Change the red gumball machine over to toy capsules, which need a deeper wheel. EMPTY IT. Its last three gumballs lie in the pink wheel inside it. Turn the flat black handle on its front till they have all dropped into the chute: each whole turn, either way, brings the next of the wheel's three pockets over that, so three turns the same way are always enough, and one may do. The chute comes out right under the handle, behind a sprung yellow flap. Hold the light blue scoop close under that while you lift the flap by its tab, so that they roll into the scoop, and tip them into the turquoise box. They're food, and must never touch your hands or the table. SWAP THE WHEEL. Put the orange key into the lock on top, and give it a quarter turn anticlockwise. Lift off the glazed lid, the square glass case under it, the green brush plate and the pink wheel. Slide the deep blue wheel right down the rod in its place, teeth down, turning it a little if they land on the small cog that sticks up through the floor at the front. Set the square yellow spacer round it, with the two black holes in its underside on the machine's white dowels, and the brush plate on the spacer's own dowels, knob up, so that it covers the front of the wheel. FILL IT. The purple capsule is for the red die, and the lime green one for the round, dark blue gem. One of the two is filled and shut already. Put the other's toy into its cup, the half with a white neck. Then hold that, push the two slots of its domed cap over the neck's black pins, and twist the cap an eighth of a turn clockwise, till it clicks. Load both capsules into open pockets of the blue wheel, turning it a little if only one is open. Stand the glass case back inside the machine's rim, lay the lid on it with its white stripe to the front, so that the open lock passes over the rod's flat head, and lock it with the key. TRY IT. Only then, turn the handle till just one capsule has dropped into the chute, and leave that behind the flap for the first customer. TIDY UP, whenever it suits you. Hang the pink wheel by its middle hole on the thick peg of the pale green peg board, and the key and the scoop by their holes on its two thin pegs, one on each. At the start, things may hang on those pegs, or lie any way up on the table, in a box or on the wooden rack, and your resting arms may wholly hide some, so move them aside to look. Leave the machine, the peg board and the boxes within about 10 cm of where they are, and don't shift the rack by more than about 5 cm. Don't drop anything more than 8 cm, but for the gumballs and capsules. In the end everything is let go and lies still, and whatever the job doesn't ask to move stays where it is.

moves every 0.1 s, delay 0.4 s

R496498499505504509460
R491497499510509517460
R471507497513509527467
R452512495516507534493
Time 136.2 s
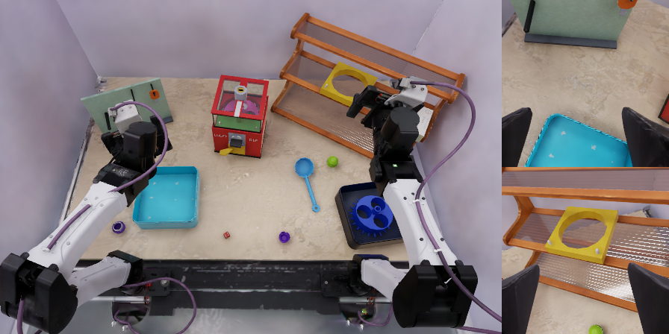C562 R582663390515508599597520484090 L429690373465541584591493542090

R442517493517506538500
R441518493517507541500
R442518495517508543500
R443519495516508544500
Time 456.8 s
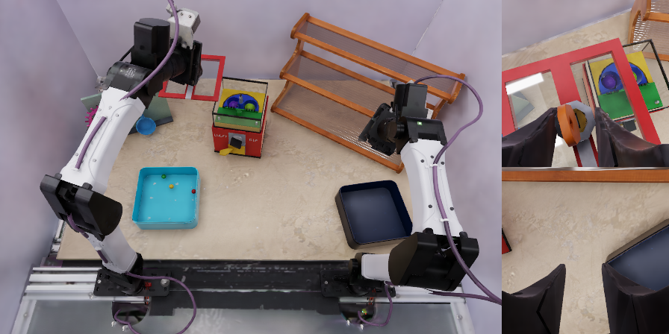C562 R582686373507580560586526455037 L474651406536545582591502459037

R499507500 L527520517505498496490
R500506501 L514516508506497495490
R500504501 L506517499504497496490
R501501502 L502514494502497497490
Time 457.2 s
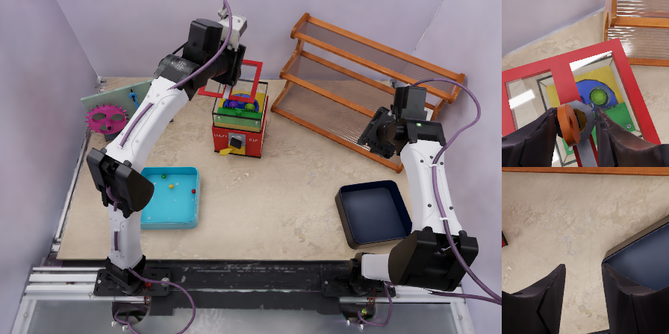C562 R582689371504582558586526457037 L495669415539553575588501453037

R501499502 L502491493505497496490
R501498501 L501491491503497497490
R501498501 L501492492502498498490
R501498501 L501492492501498498490
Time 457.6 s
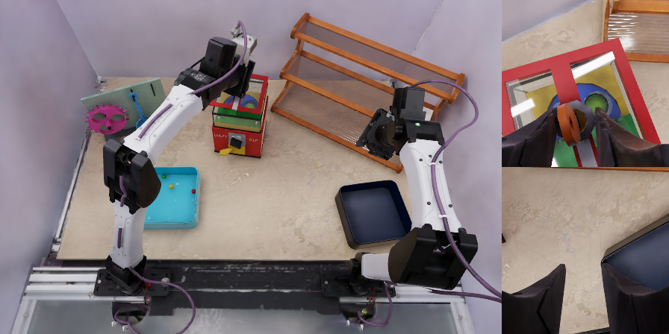C562 R582691371503583556587526457037 L497682418539553575589501454037

R501498501 L501491492
R501499501 L501491492
R501499501 L501492492
R500499501 L501492492
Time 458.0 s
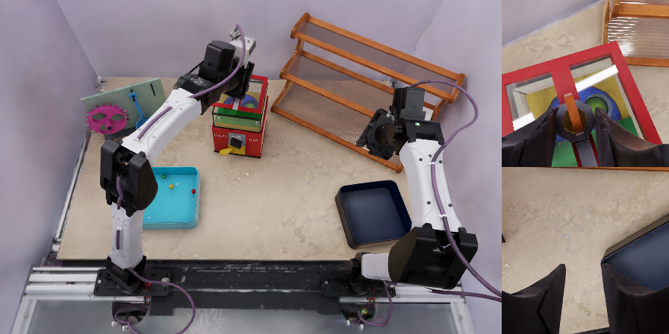C562 R582691371503583556587526457037 L497682418539552576589501454037

R500499501 L501492492
R500498501 L501492493
R500498501 L501492495
L500490497
R500498501 L498490499
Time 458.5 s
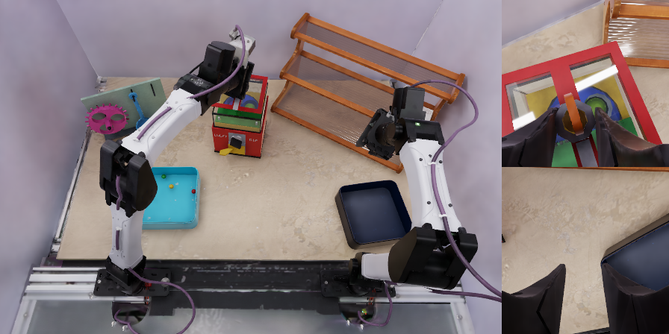C562 R582691371503583556587526457037 L497682417538551577589501455037

L498493500
L499497500
hold
L500502501
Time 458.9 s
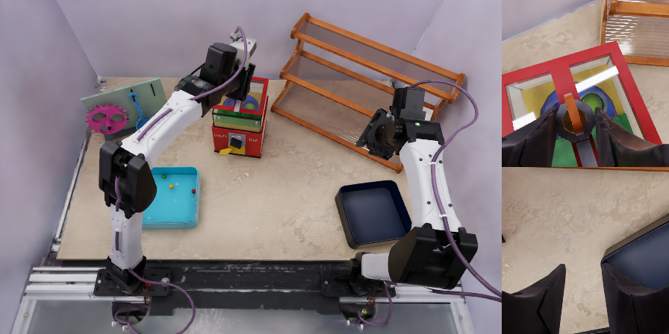C562 R582691371503583556587526457037 L498681416538551577590500455037

L500502501
L500502501
L500502501
L500502501
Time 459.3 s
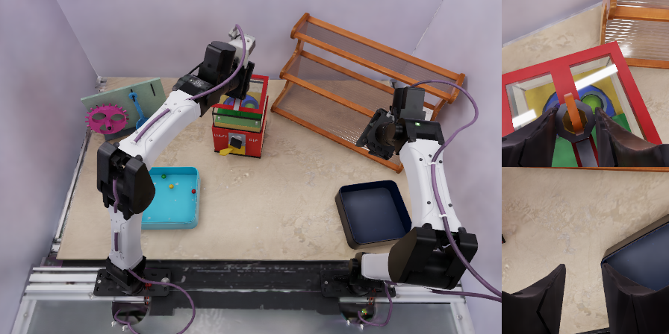C562 R582691371503583556587526457037 L498679415538550577590500455037

L500502501
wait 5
L500505501501500500490
L501509501502500499490
L501508501
L501504501504500498490
L500500500505501498490
L500498500505501497490
L500500500505501497490
L500502500505501498490
L501503500505501498490
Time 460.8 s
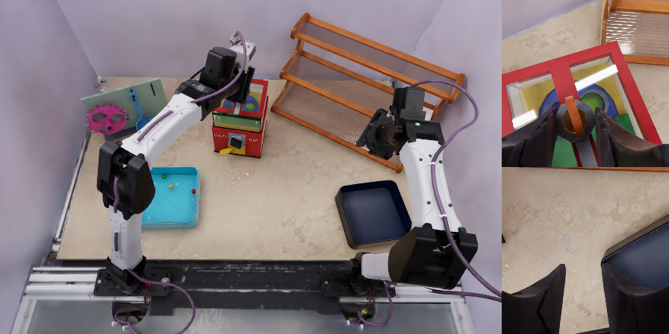C562 R582691371503583556587526457037 L498684415538551577590500455037

L501502500503501499490
hold
hold
hold
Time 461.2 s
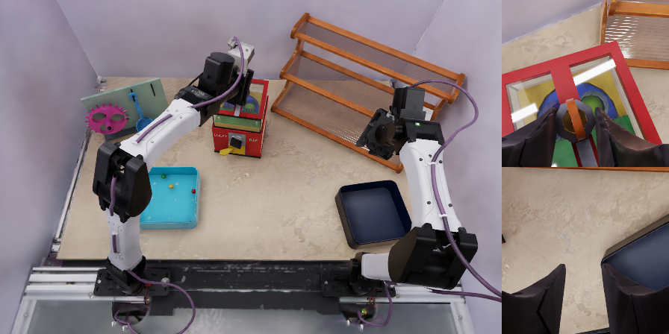C562 R582691371503583556587526457037 L498685415540547579589500455037

hold
hold
hold
hold
hold
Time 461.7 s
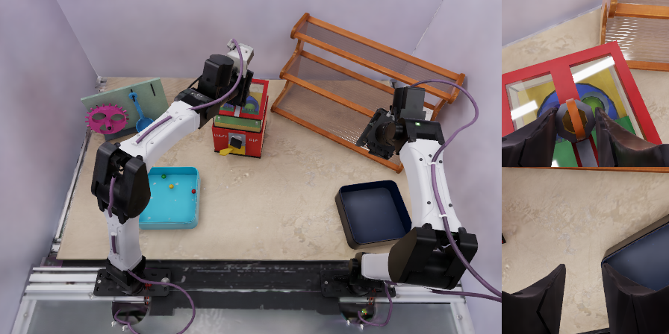C562 R582690371503583556587526457037 L498685415540545580589500455037

R500500500500500500507 L500500499500500500518
R500500500500500500507 L500500499500500500518
R500500500500500500506 L500500499500500500517
hold
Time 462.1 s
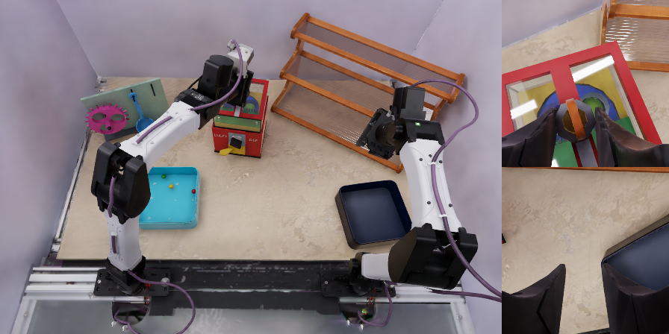C562 R582690371503583556587526457037 L498685415540545580589500455037

hold
hold
hold
R485491514510489502500 L495498492
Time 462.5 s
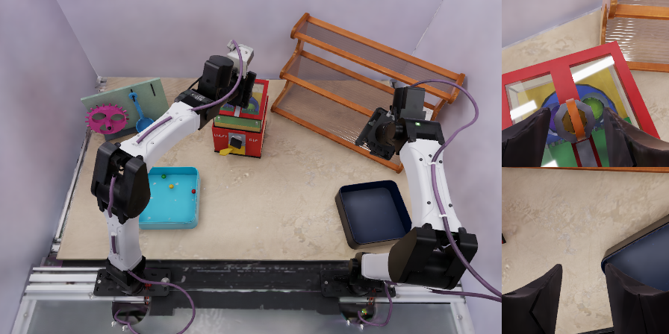C562 R582690371503583556587526457044 L498686415540544580589500455053

R470482529519479504500 L491496485498500501500
R448477538528466506500 L473499467489493503500
R431477539533456507500 L458501454482487505500
R418483535534450507500 L440504447476480506500
R415484533535447507500 L428508445472475507500
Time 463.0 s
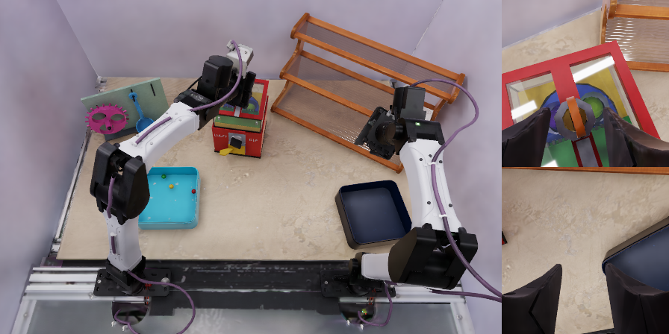C562 R580688374500579561588529462044 L497685414540545580589500455053

R416484533536447508500 L422514450471474507500
R416486532536446508500 L417519454471474507500
R417493529535446507500 L417520458474477507500
R418496524535446507500 L419517458478480506500
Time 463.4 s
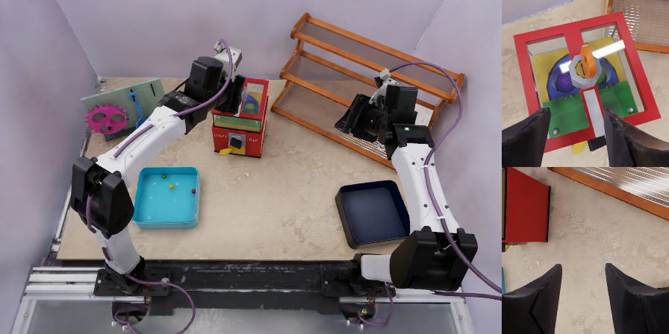C562 R564682384471560575592540503044 L488679402534553578592497462053

R419494521535446508500 L421518459482484505500
R421486521536446509500 L422523458483487505500
R426482523535450509500 L424528461485490504500
R431485522532454509500 L428530464486494504500
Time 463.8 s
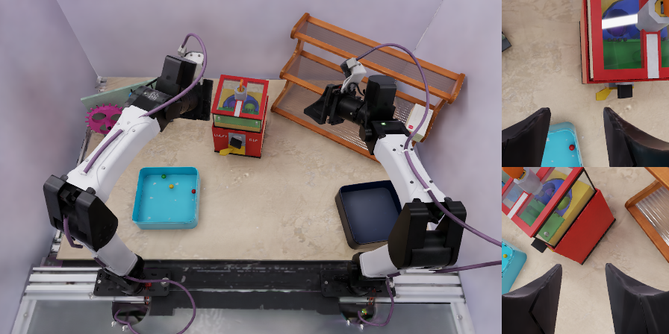C562 R538679396428530563570537561044 L462679390513570570599495486053

R444492516525463507500 L437530468488496503500
R456500511519470505500 L447527472490498502500
R471504504512480502500 L464522479492499501500
R479505501508486501500 L476519484493500501500
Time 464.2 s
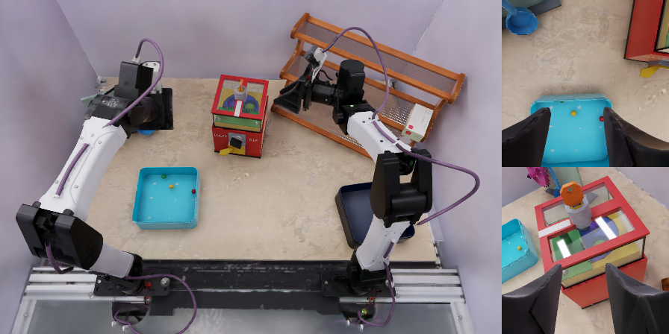C562 R516676407405508529530518594044 L437683379501576564600497503053

R488507498503492500500 L489514491494501500500
R492510497501495500500 L495512495494501500500
R494515497498496499500 L498510497495501500500
R494516498497497499500 L498510498495501500500
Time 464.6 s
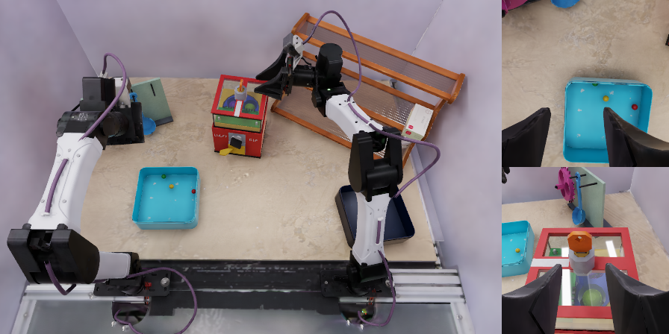C562 R505674412400500507507501600044 L422687372496579561600498509053

R494517498496497499500 L498510498495501500500
R494517499496498499500 L498510498495500500500
R495515500497498499500 L498510498495500500500
R497510499 L498510498495500500500
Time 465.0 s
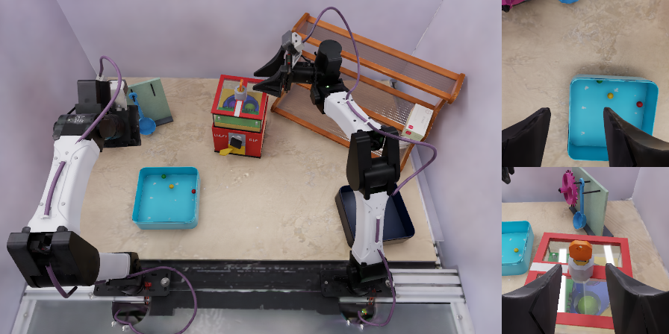C562 R504672412400499504504497600044 L422688371497579561600498508053

R498504498 L499509498496500500500
L499505498
L500501498
hold
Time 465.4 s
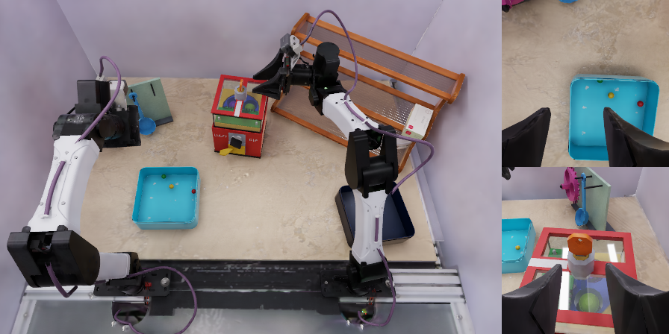C562 R503676412400500503503500600044 L421689371497580559600499507053

hold
hold
hold
R493500499
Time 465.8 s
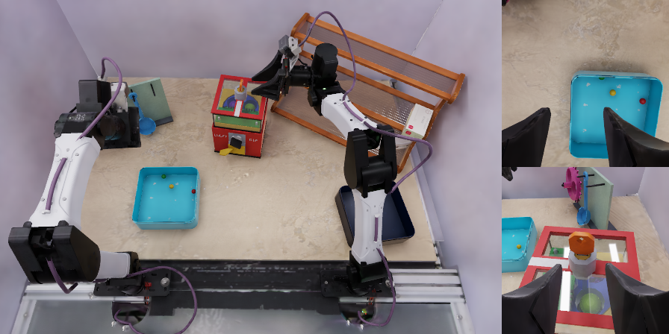C562 R503676412400500502502500600044 L421690371497582557600499507053

R487500500
R483499500
R484499501
R487500505
R490504507499503500500
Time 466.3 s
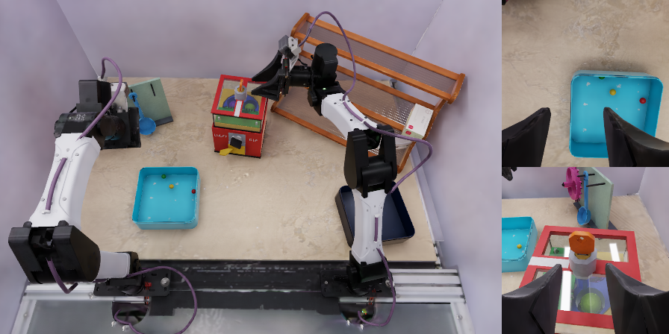C562 R502677411400500502502501600044 L421690371497582557600499507053

R491505509499503500500
R491505509499503500500
R491503508499503500500
R492503507499503500500
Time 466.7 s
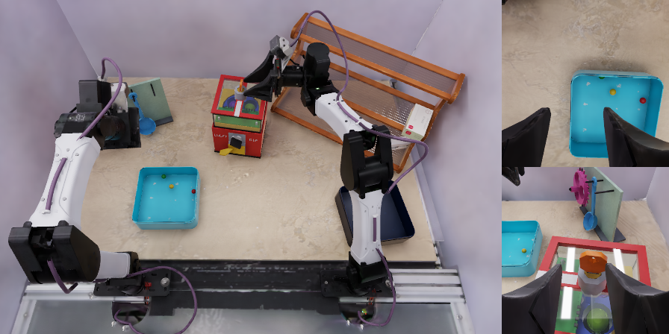C562 R497675409400500499499499600044 L421690370497582557600499507053

R494502506499503500500
R497502506499503500500
R499503507499503500500
R499503507500503500500
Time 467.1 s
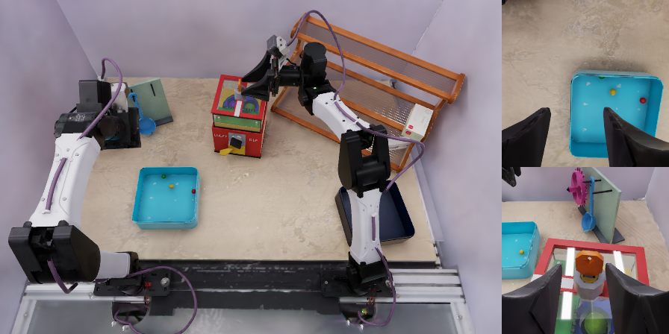C562 R495676410400500499499500600044 L421690370497582557600499507053

R499503507
R500503506
R500502504
R500500502
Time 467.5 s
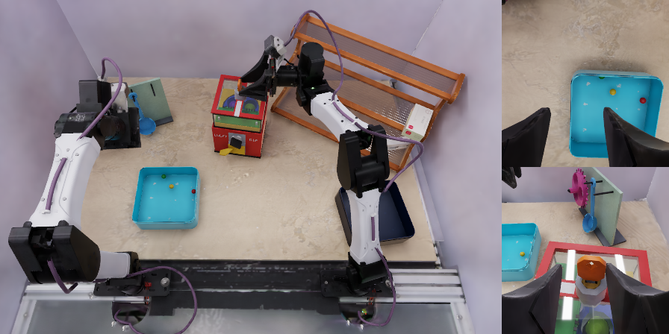C562 R494676410400500499499500600044 L421690370497582557600499507053

hold
hold
hold
hold
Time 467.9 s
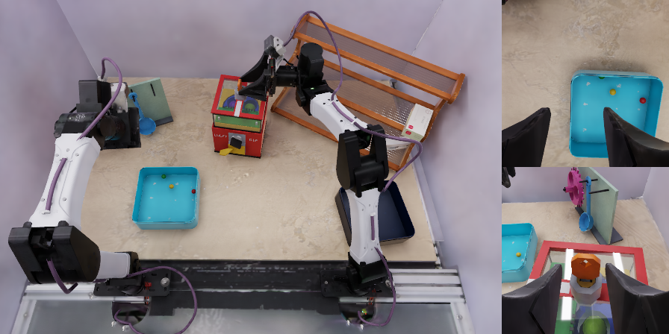C562 R494677411400500502502501600044 L421690370497582557600499507053

hold
R500500500500500500460
R500499500500500500460
R500500500500500500468
R500500499500500500473
R500500500500500500473
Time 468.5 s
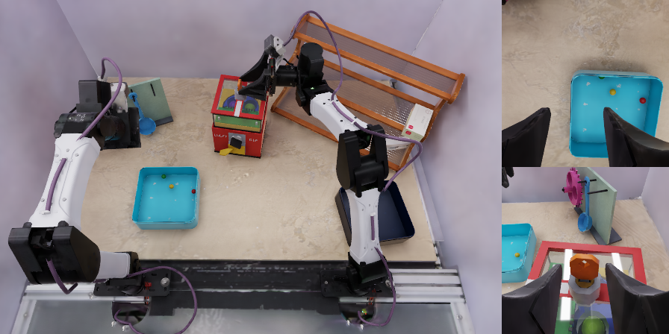C562 R494677412400500502502500600031 L421690370497582557600499507053

R500500500500500500473
R502496511502512501490
R503493522503523502490
R506494521502536502490
R510494523501548502490
R513495522501555502490
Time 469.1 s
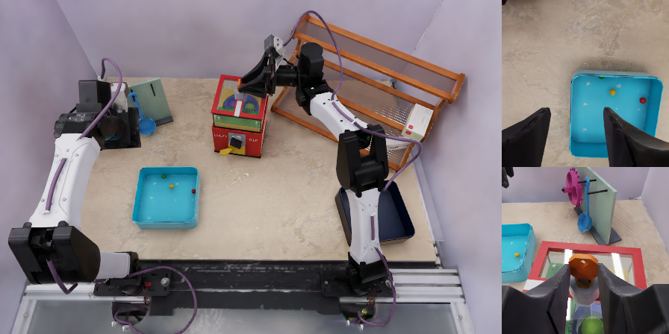C562 R494676412400500503503500600028 L421690370497582557600499507053

R516496522502557502490
R518497520502557501490
R521498518502558501490
R523499515502558501490
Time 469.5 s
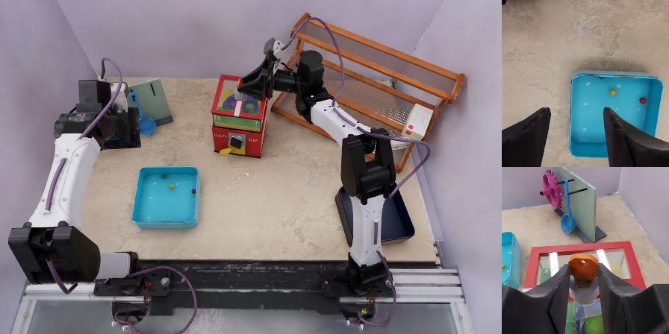C562 R494677412403501525525502597028 L421690370497582557600499507053

R525500512502558500490
R526502509502557500490
R528503506501556500490
R528504503501555499490
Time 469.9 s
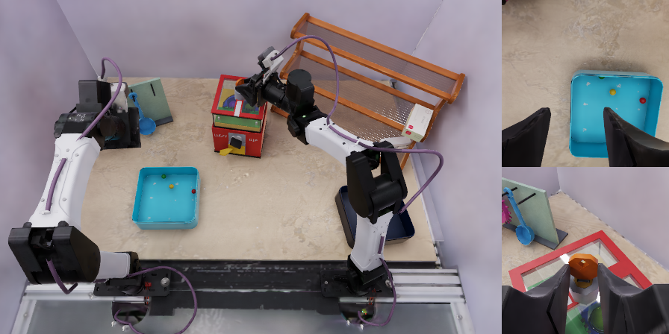C562 R494676413428503570570502572028 L421690370497582557600499507053

R527505502501553499490
R522504501500550499490
R519504499500547499490
R513503499499538500490
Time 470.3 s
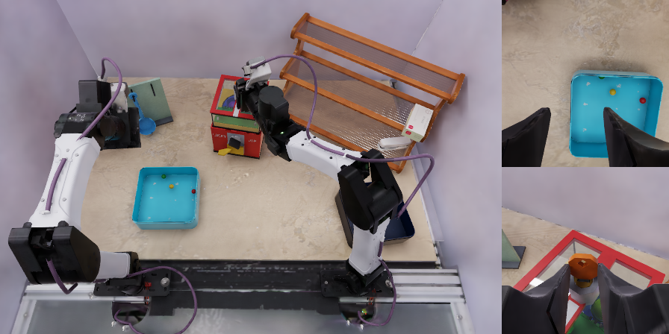C562 R495676413468503595595500532028 L421690370497582557600499507053

R508501499500531501490
R505501500500520501490
R501500501501513503490
R501500501501507504490
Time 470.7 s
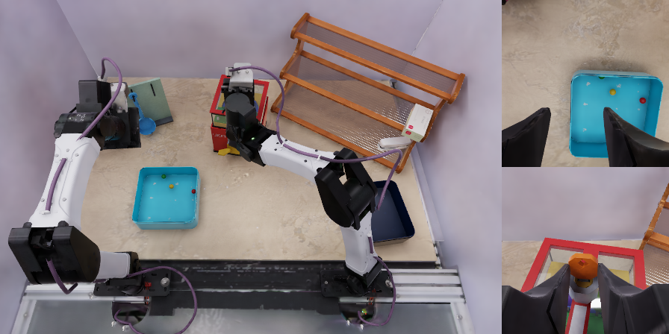C562 R495676413510501600599498490028 L421690370497582557600499507053

R501500502501504504490
R501500502502502504490
R501500502502502504490
R501500502502501504490
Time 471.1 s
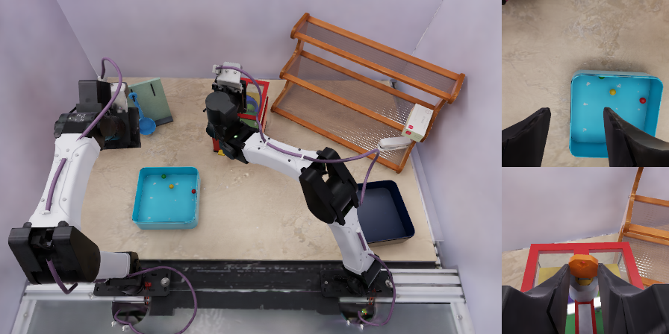C562 R495676412526501597597495475028 L421690370497582557600499507053

R501500502502501505490
R501500502502501504490
R501500502502501504490
R501500502502501504490
R501500502502501504490
R500500502501501503490
hold
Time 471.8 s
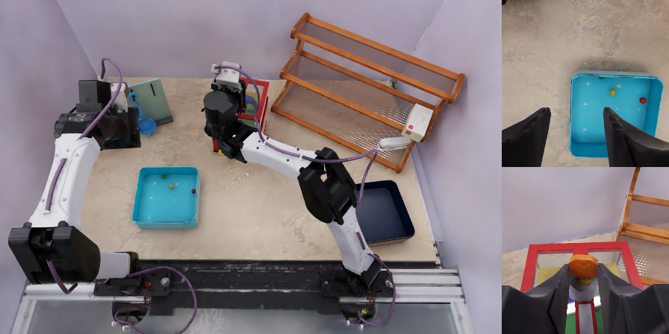C562 R495676412526501596596495474027 L421690370497582557600499507053

hold
hold
hold
hold
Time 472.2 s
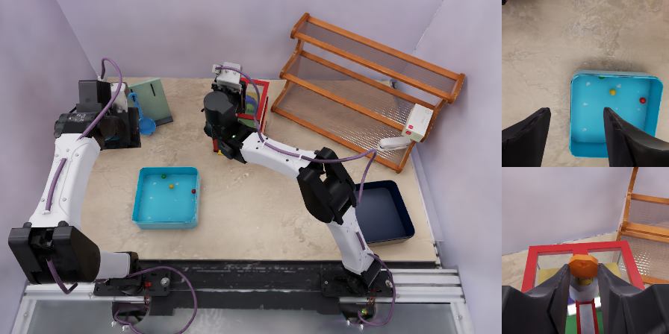C562 R495676412528501596596498472027 L421690370497582557600499507053

R499500502500499501518
R500500502500499500518
R500500502500499500517
R501499500499498497500
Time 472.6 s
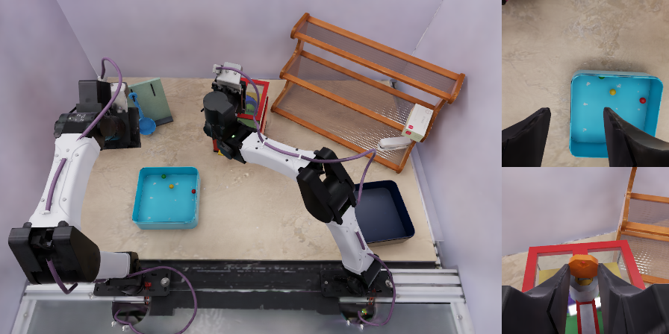C562 R495676412528500596596499472027 L421690370497582557600499507053

R500497499499498497500
R499497498499498497500
R499497498499498497500
R500497489499500498500 L508492514508498499500
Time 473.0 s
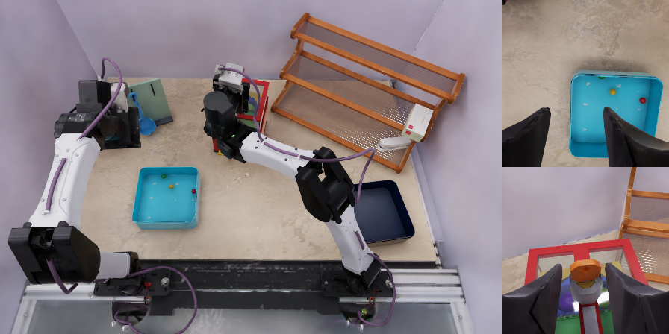C562 R495677413529501596596502471044 L421690370497582557600499507053

R501497480499502498500 L516484528517497499500
R507503462493499497500 L539478538526500498500
R515506446486496496500 L559473542532503498500
R538498439481494499500 L572468544536506497500
